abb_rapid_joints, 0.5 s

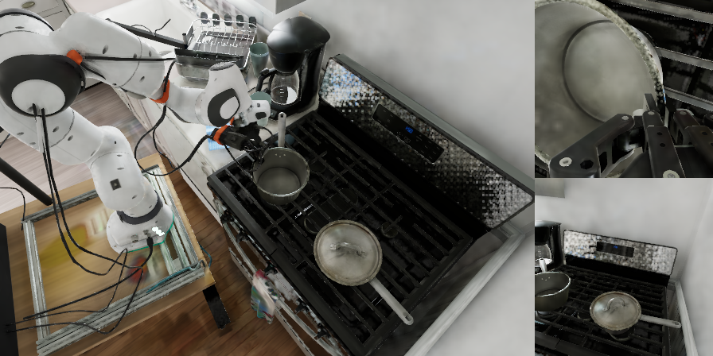R joints -1 -16 1 -159 -36 146 7, 404 -39 125, 14 -32 -94, -37 86 -35, 9. Camera 132 -601 976, 26 48 -84, 88 -47 0
MoveAbsJ [-0.6,-16.5,1.3,-158.7,-35.6,145.5,7.3], vmax, fine, tool0;
g_MoveTo 9.3;

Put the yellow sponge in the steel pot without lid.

MoveAbsJ [-1.7,-15.2,2.6,-158.2,-38.2,145.4,10.3], vmax, fine, tool0;
g_MoveTo 40.5;
